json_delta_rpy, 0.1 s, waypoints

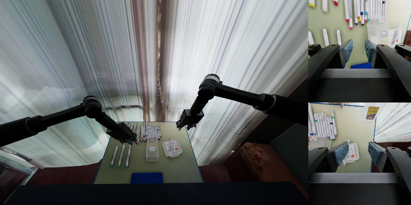R 508 -193 191, 25 2 -97, 4 -100 -1, 48. L 446 136 136, 14 -31 -94, 1 -95 32, 30. Base. Camera 108 1 739, 78 0 -63, -1 -100 -1

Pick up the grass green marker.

{"right": {"position": {"x": 51.6, "y": 89.9, "z": -31.2}, "rotation": {"roll": 0.0, "pitch": -5.2, "yaw": 1.1}, "grip": 0.36}, "left": {"position": {"x": 47.0, "y": -44.4, "z": 4.2}, "rotation": {"roll": -10.6, "pitch": -4.3, "yaw": 2.1}, "grip": 0.39}}
